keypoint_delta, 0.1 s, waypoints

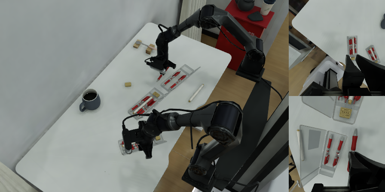R 99 1174 992, 5 99 -9, -87 9 48, 10. L -17 1014 479, -23 97 10, -21 -15 97, 24. Camera 1232, 0 82 58, 100 0 0

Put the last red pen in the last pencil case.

R524497499499498495520499489 L500500500499499504501500495
